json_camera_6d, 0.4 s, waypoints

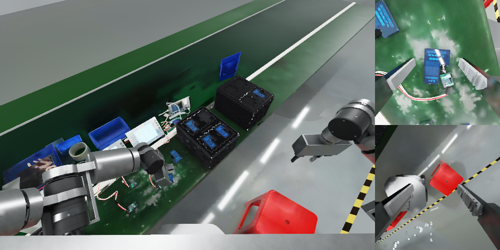R 453 136 700, 1 60 80, 100 -2 1, 67. L -96 250 878, 24 55 80, 31 74 -60, 66. Base. Camera 881, -1 -63 -78
{"right": {"position": [0.453, 0.136, 0.700], "rotation": [-0.022, -0.803, 0.596, 1.000, -0.021, 0.009], "gripper": 0.067}, "left": {"position": [-0.096, 0.250, 0.878], "rotation": [0.919, -0.394, -0.013, 0.309, 0.740, -0.598], "gripper": 0.066}, "base": [0.000, 0.000, 0.000]}

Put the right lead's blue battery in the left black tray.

{"right": {"position": [0.454, 0.145, 0.703], "rotation": [-0.016, -0.783, 0.622, 1.000, -0.016, 0.006], "gripper": 0.067}, "left": {"position": [-0.096, 0.266, 0.899], "rotation": [0.935, -0.350, -0.055, 0.247, 0.756, -0.606], "gripper": 0.066}, "base": [0.000, 0.000, 0.000]}
